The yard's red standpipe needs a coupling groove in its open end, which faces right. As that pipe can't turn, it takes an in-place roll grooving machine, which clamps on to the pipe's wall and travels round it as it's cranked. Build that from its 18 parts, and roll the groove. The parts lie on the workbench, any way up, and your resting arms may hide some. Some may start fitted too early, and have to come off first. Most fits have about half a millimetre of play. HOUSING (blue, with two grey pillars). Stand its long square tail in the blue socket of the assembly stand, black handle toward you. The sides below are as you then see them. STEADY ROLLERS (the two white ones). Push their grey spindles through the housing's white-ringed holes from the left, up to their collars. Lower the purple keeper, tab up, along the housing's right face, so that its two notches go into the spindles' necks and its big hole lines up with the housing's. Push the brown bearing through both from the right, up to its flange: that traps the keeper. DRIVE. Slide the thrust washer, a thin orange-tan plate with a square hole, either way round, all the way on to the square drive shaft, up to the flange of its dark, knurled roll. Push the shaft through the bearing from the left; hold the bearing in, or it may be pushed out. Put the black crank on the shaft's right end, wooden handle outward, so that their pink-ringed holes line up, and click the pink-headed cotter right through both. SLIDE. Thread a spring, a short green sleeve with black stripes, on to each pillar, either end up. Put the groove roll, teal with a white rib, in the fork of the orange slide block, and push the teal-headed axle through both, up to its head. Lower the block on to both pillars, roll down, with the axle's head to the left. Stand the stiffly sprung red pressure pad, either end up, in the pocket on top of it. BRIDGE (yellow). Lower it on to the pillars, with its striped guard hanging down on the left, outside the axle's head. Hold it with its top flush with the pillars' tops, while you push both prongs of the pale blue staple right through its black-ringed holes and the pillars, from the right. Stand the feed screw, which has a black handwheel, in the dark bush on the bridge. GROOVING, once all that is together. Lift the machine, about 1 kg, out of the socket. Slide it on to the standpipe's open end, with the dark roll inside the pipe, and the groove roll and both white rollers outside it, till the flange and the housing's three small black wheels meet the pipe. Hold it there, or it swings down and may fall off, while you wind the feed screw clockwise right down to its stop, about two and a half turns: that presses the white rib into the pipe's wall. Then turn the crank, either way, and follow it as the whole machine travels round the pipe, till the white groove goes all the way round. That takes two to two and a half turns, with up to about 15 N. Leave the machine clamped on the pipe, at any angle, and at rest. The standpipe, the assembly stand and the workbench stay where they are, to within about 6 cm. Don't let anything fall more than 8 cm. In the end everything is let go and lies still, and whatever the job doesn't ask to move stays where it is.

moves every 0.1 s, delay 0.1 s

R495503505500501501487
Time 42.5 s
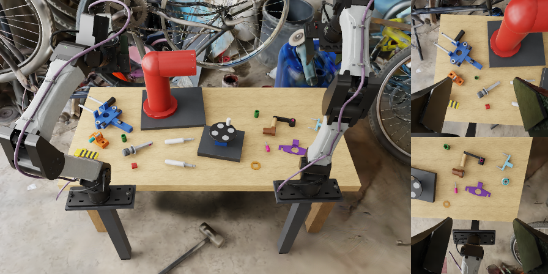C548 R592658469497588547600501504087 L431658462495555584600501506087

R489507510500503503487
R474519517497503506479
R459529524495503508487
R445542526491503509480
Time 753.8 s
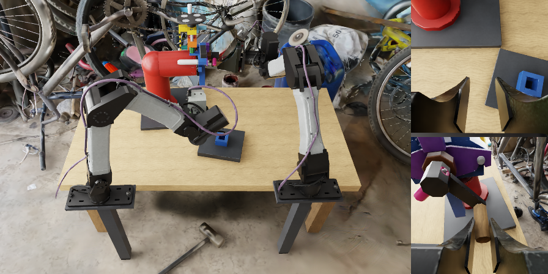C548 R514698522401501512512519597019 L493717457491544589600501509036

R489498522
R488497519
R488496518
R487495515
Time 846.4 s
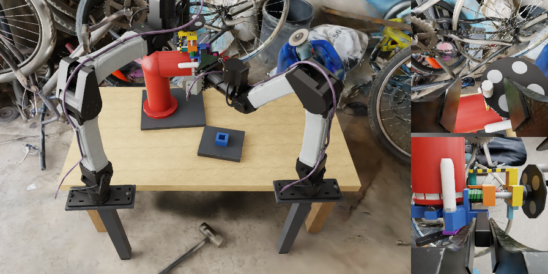C548 R498672493432496573500400495018 L478643510509512599600501491060

R499503498501499503490 L501504499499501501460
R499503497501499503490 L501504499499501501460
R499502498500499504490 L498504499499500502478
R499503498500499504490 L496504500499499502485
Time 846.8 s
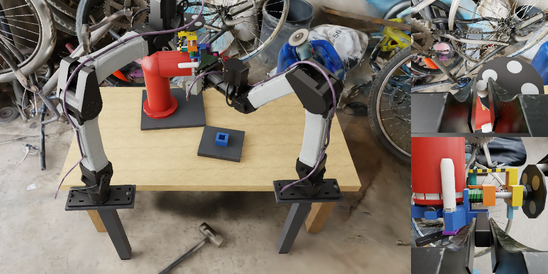C548 R498672493432496573500400494018 L480643509511512599599500489015

R499502498500499504490 L497504499499499502485
R499503497500499504490 L497504499499499502485
R499503497500499504490 L497504499
R499503497500499504490 L497504499
R499503497500499504490 L497504499
R499503497500499504490 L497504499
R499503497500499504490 L497504499
R499503497500499504490 L497504499
R499503498500499504490 L497504499
R499503498500499504490 L498504499
R499500497503499504490 L501502503500506502490
R499498495505499505490 L504499507501513502490
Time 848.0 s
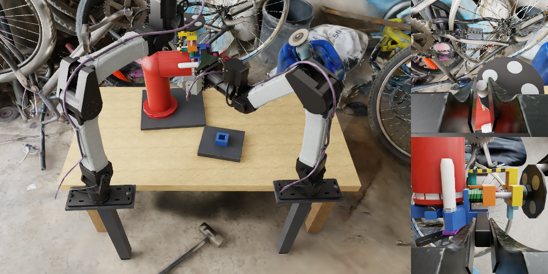C548 R498672493432496573500400494018 L480643509512511599599500488015

R499500495505499505490 L504500511501516503490
R499503494505499504490 L503500513501517502490
R499505495503499502490 L504501512501517502490
R498506495 L505501511501517502490
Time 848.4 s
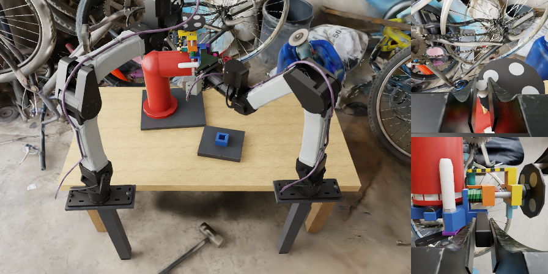C548 R498672493432493573502400492019 L481643512524511596597501476015

R498506495 L506501510501517502490
R498506495501499500490 L507502510501517502490
R498506495 L508503511501517502490
R498506495 L510503511500518502490
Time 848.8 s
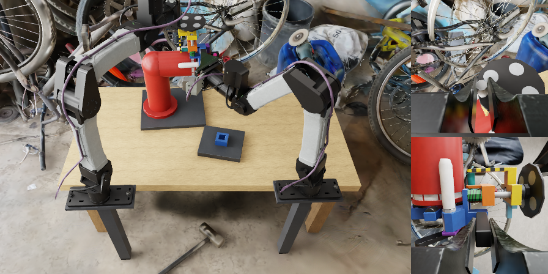C548 R498672493432493573502400492019 L481643513537511592592503462015

R498506495501499499490 L511504512500518502490
R498506495 L512504512500518501490
R498506495 L514505511499518501490
R498506496 L515505510499518501490
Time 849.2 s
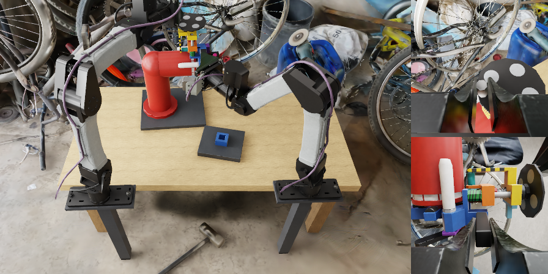C548 R498672493433492573503400492019 L482642514550511586586504449015

R497505496500498498490 L516505510499519501490
R497505497499498497490 L516506509499519501490
R497504497499498497490 L516507507498519501490
R497504497499498496490 L517508506498519501490
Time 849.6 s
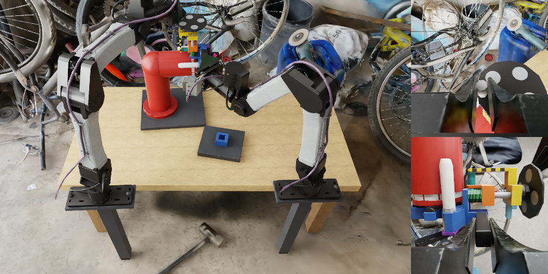C548 R498672493433491573503400491019 L485642516563511577577505436014

R497504498498498497490 L518508504497519501490
R497503498498498497490 L519509503497520501490
R497503498497498497490 L519509502497520501490
R497503499497498497490 L520510501497521501490
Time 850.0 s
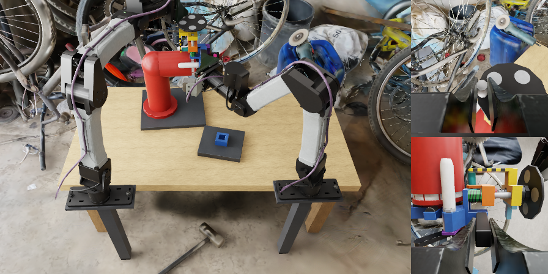C548 R498672493433491573503400491019 L487642518573512568567506426014

R497503499497498497490 L521510499496521501490
R497502499497498497490 L521511497496521501490
R497502499497498497490 L521510497496520500490
R497501499497498497490 L521509497497520500490
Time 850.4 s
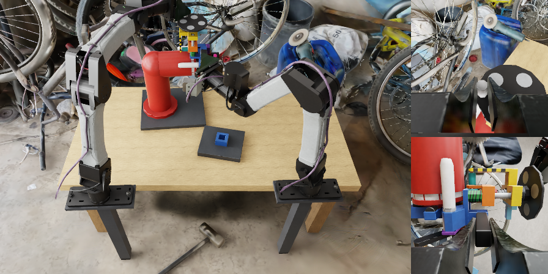C548 R498672493433491574503400491019 L489642519581514557557507418014

R497501499497498497490 L517507498498515499490
R497500499497498497490 L514506500498510499490
R497500499497498497490 L511506500498507499490
R497500499497498498490 L511506500498507499490
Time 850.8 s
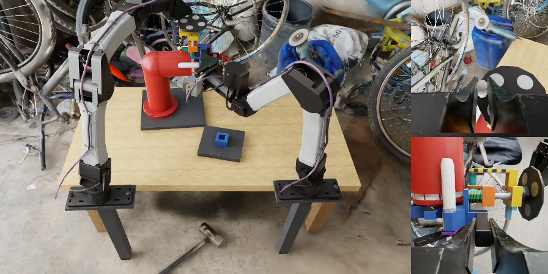C548 R498673493433492573502400491019 L490642519584514553553507415014

R497500500497498498490 L510506500498506499490
R497500499497498498490 L510506500498506499490
R497500499497498498490 L510506500498506499490
R497500500497498498490 L510506500498506499490
R497500500497498498490 L509506500498505499490
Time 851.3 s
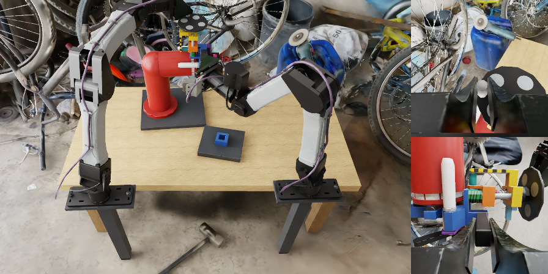C548 R498673493433492573502400491019 L491642519585513551551507414014

R497500500497498498490 L507506499498504499490
R497500500497498498490 L506506499498503499490
R497500499497498498490 L505506499
R497500500497498498490 L504506499
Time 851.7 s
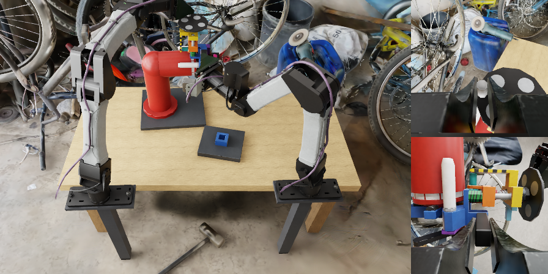C548 R498673493433492573502400491019 L492642519586512549549507413014

R497500500497498498490 L504506499
R497500500497498498490 L503506499
R497500500497498499490 L502506499
R497500500497498499490 L502506499
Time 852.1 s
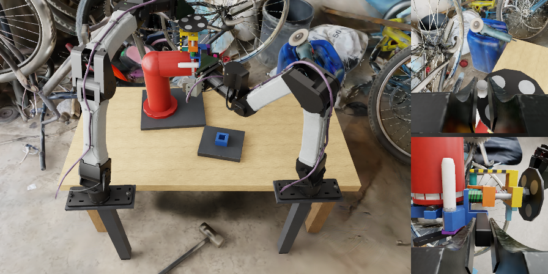C548 R498673493433492573502400491019 L492642519587512549548506413014

R497500500497498498490 L501506499
R497500500497498498490 L501506499
R497500500497498499490 L501505499
R497500500497498499490 L501505499
R497500500497498499490 L501505499
R497500500497498499490 L501505499
R497500500497498499490 L501505499
R497500499497498499490 L501505499
R497500500497498499490 L501505499
R497501500497498497490 L502505498
R496502500497499496490 L504504498
R496501500497498496490 L505504497499501501490
R496499500497498496490 L506504496499502501490
R496499500497498496490 L506504496
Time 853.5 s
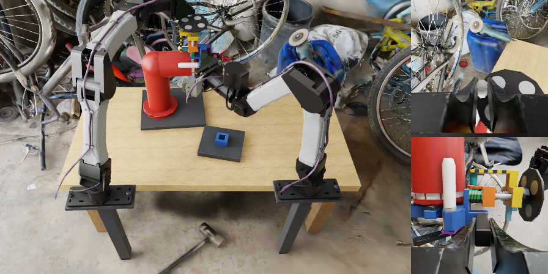C548 R498673493433493574501400491019 L493642519587512548548506413014

R496499500497498497490 L506504496
R496498500497498497490 L506504496
R496498500497498497490 L506504496
R496498500497498497490 L505504496
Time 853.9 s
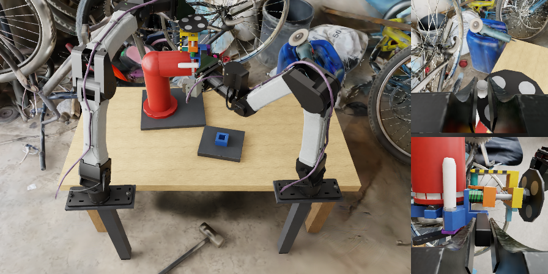C548 R498673493432494573500400492019 L493642519587512548548506412014

R497498500498499497490 L505504496
R497499500 L505504496
R497499501 L506504496
R498499501 L506504496
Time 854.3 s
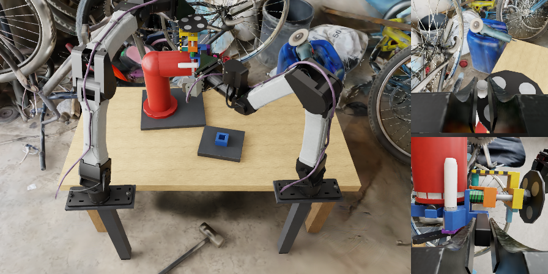C548 R497673493432496573498400493019 L493642519587512549548506413014

R498499501 L505504496
R498499501 L505504496
R498499501 L505504495
R498499501 L505504496
R498499501 L504504496
R498499501 L504504496
R498499501 L504504496
R498499501 L504504496
R498499501 L504504496
R498499501 L504504496
R498499501 L504504496
R498499501 L504504496
R498499501 L506504495
R498499501 L507504495498502500490
R498499501 L509504494498503500490
R498499501 L510504494498503500490
R498499501 L510504494498503500490
R498499501 L509504494498503500490
R498499501 L509504494498503500490
R498499501 L509504494498503501490
R498499501 L509504494498503501490
R498499501 L509504494498503500490
R498499501 L509504494499503500490
R498499501 L509504494498503501490
R498499501 L509504494498503501490
R498499501 L509504494498503500490
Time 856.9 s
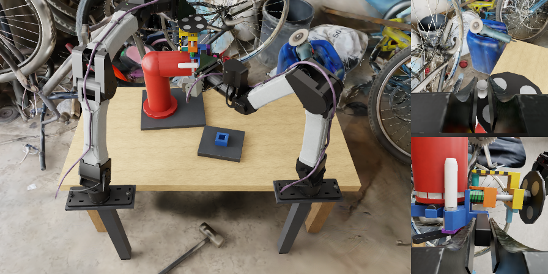C548 R497673493432497573497400493019 L494643519587512548548506412017

R498499501 L509504494498503500490
R498499501 L509504494498503501490
R498499501 L509504494498503501490
R498499501 L509504494498503500490
R498499501 L509504494498503500490
R498499501 L509504494498503501490
R498499501 L509504494498503501490
R498499501 L505504496499502501490
R498499501 L502503498501501501490
R498499501 L502505497500501501537
R498499501 L503506496499501502537
L496500495499500502528
L484488494
L476482490
